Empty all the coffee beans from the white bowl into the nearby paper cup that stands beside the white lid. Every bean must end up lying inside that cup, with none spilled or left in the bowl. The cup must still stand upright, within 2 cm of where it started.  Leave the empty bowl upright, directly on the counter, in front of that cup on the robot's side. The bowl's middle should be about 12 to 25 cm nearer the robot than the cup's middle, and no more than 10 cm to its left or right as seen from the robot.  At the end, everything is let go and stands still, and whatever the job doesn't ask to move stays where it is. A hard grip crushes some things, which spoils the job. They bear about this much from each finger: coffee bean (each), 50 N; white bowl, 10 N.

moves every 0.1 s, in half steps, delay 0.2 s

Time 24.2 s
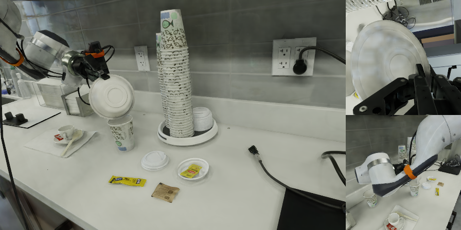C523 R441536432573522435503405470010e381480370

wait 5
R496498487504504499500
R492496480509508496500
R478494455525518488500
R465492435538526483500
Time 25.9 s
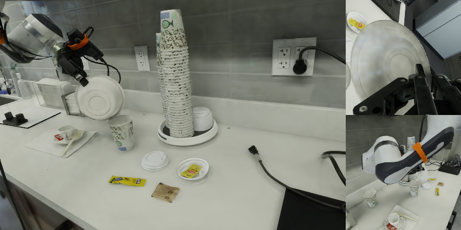C523 R429535414555537425465429439010e382465359

R445540414563540465500
R444544418565542465500
R445550423565542465500
R446554427565542467500
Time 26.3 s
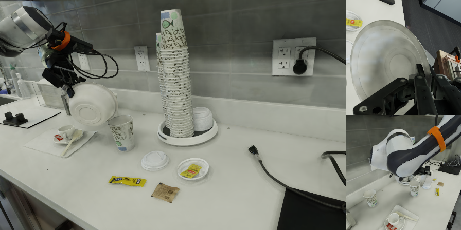C523 R422540404548550428443455431010e381454349

R449560434565544467500
R453564438565544467500
R455568445565546467500
R458572452565546467500
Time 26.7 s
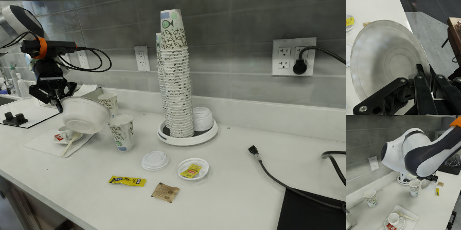C523 R415548397543563436425486435010e378446338

R463576460565546467500
R465578467565548467500
R472580474565548469500
R477582483565548467500
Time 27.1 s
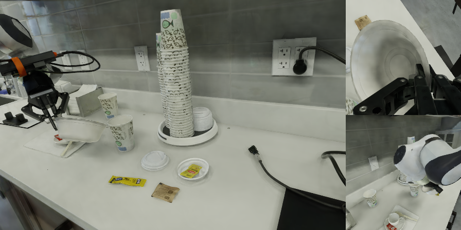C523 R409561393543574449413519455010e375441330

R487582494565546467500
R492584501565544467500
R495582505558540470500
R495580507552538473500
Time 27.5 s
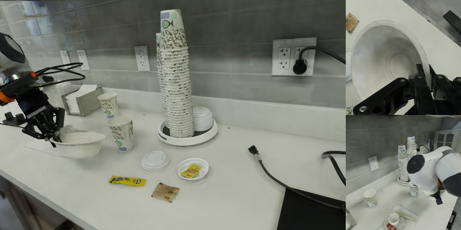C523 R407572392544580461410540480010e374440327

R493572507536526482500
R493568505522518492500
R493556505513510496500
R495548505510508500500
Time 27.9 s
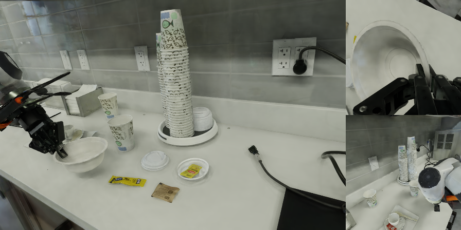C523 R406584393550582472415553505010e376442330

R495536505508506499500
R497528507508504499500
R496520509506504499500
R496514509506504499500
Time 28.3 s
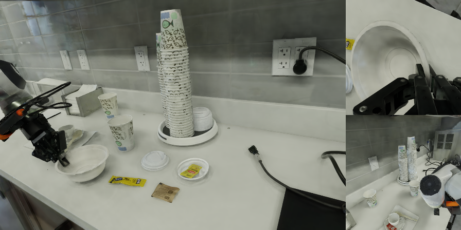C523 R406590392549582472415553506010e377443334

R496510509506504499500
R496508511508504499500
R496506511508504499500
R496506509506504499500
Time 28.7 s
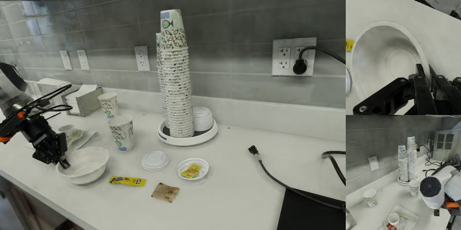C523 R406591392549582472415553506010e378444335

R497506507
R497504504
R499504504
hold
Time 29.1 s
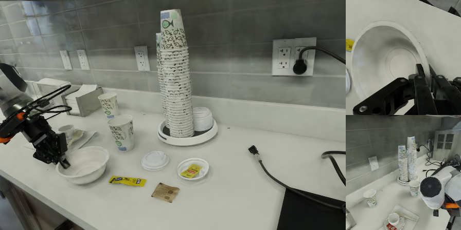C523 R406592393549583473416553509010e378444335

hold
hold
hold
hold
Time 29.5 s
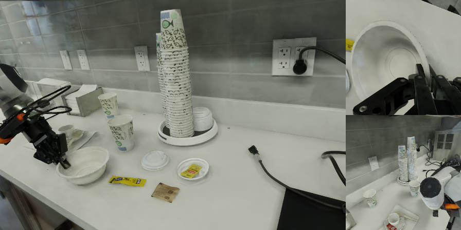C523 R406592393549583473416553510010e378444336

R500498498500498500524
R500498498500498500524
R498498498500500500521
R498498498500500500511
hold
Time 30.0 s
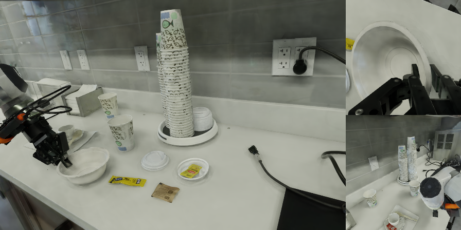C523 R406592394549583474416553509031e378444336

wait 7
R494490501
R487480504
R475452512502500502500
R464424520505500505500
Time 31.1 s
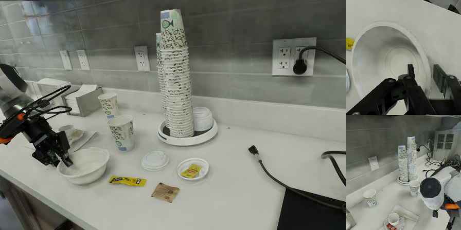C523 R406592394549583474416553509033e377444335

R471398527512500514500
R483380527516500523500
R508378522519498530500
R528388515524498533500
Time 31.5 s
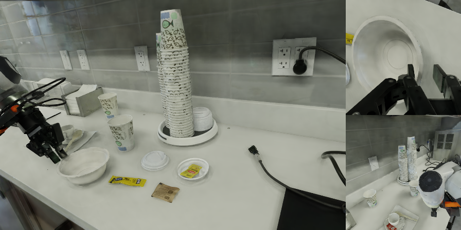C523 R401584398545586477414549513033e375441330

R549400509526498535500
R560408507526498535500
R554426504521496528500
R546442504515496519500
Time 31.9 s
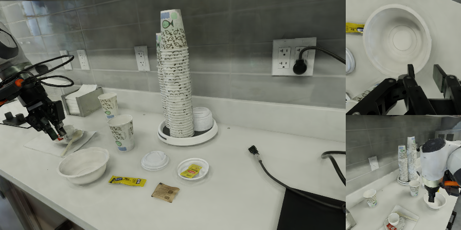C523 R405566403528595489407530519033e371436314

R524466500508496512500
R506486499505496507500
R498496498503496505500
hold
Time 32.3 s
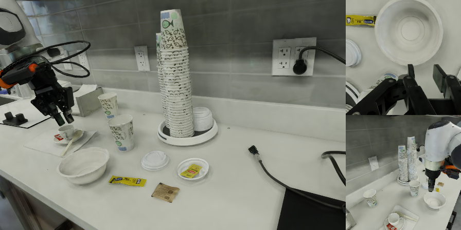C523 R411559404522597495405523520033e370435308

R499500496
R499498496
R501498496
R503498496
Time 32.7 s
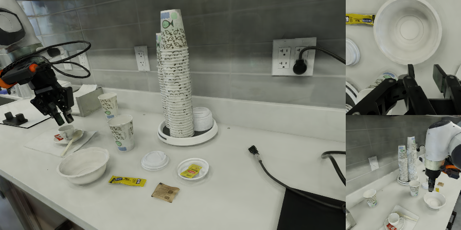C523 R411559404521598496404522519033e370435307

R503498496
hold
hold
hold
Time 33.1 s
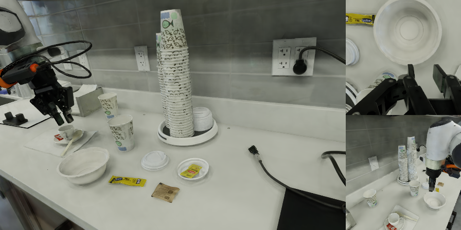C523 R411559404520598496404521519033e370435306

hold
hold
hold
hold
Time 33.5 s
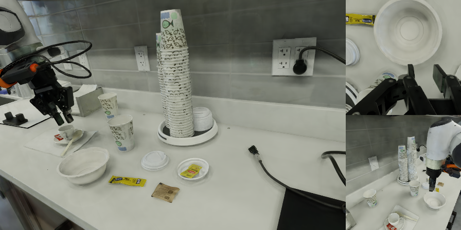C523 R411559403520598497404521519033e370435306

hold
hold
hold
hold
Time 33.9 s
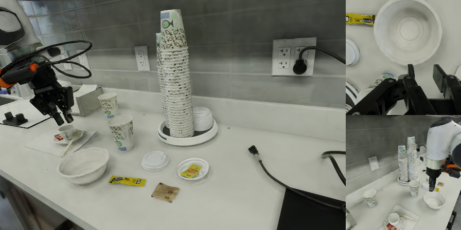C523 R411559404520598497404521519033e370435306

hold
hold
hold
hold
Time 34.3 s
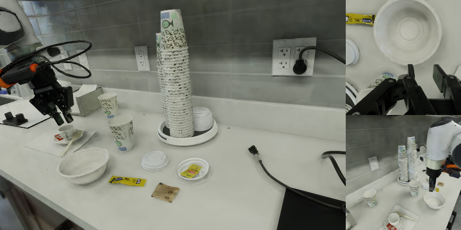C523 R411559404520598497404521519033e370435306

done
